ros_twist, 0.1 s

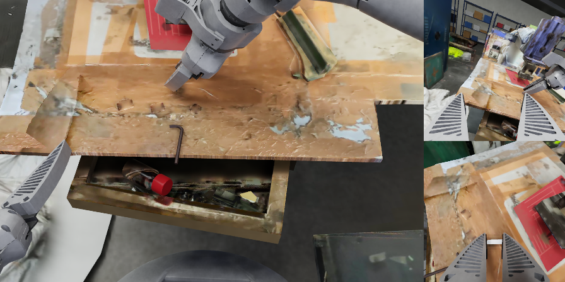R 577 62 30, 17 40 -90, 92 -38 0, 32. L 355 249 134, 93 -3 -37, 9 -95 31, 119. Camera 43 -23 774, 48 2 -88, 5 -100 0

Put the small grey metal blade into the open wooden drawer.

right_twist: {linear: {x: -0.002, y: -0.006, z: -0.006}, angular: {x: 0.00, y: 0.00, z: 0.00}}
right_gripper: {position: 0.029}
left_twist: {linear: {x: 0.000, y: 0.000, z: 0.000}, angular: {x: 0.00, y: 0.00, z: 0.00}}
left_gripper: {position: 0.119}
